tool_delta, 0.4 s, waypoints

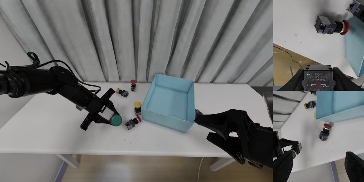R 171 240 135, -49 55 67, 60 78 -20, 67. L -90 349 243, 60 80 -2, 54 -38 75, 34. Camera 486, 0 66 75, 100 0 0

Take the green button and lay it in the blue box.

R482402545512445562499 L402583444439456498466
